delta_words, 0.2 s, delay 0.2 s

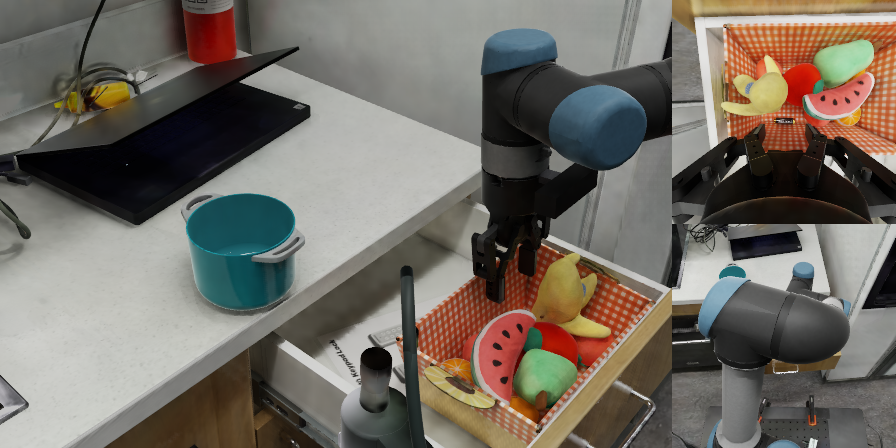R 216 607 743, 9 99 -9, -69 0 -73, 62. Camera 746, 0 58 82, 100 0 0

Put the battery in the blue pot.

R right 4 down 56 near 3 tipaway 0 close 1
